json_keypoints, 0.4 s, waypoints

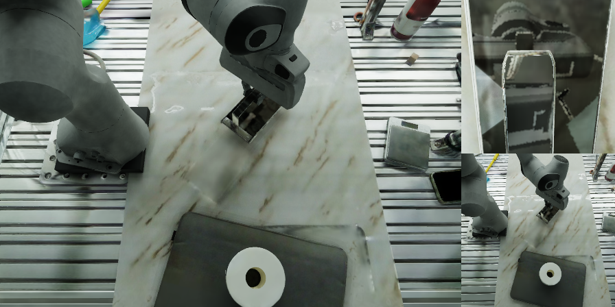R 327 75 110, -16 -22 -96, 77 -64 2, 17. Camera 279 -318 709, -1 38 -92, 100 0 -1
{"arm": {"points": [345.6, 101.2, 225.3, 312.3, 86.5, 109.5, 341.1, 62.8, 110.2]}}

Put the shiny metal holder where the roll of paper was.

{"arm": {"points": [409.1, 192.2, 223.5, 373.7, 175.9, 108.8, 398.8, 154.7, 108.8]}}
